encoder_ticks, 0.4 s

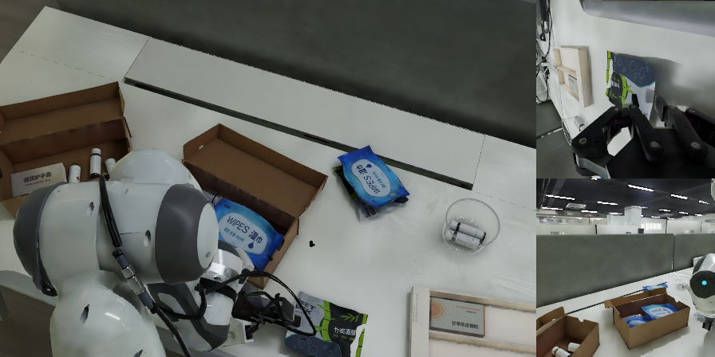R joints 31 27 -19 -151 -84 141 83, 352 -74 40, 15 -73 -67, -14 66 -74, 26. Camera -11 -160 1253, 47 17 -86, 34 -94 0
2399,2351,1837,334,1096,3652,2998,26

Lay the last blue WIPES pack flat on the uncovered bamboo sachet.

2409,2292,1865,305,1148,3628,2959,26
